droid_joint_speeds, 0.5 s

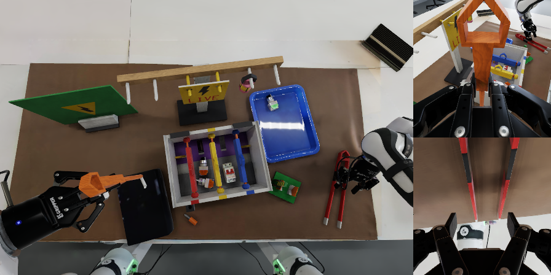R joints -20 19 -3 -112 -4 85 -3, 354 -580 62, -69 20 -69, -31 -95 3, 69. L joints -73 -68 41 -146 20 143 19, 417 219 433, 43 -74 -52, -86 -51 1, 20. Camera 454 18 866, 15 -2 -99, 0 -100 2

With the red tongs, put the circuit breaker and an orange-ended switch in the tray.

[0.00, 0.00, 0.00, -0.01, -0.03, 0.03, -0.03, 0.21, 0.00, 0.00, 0.00, 0.00, 0.00, 0.00, 0.00, 1.00]
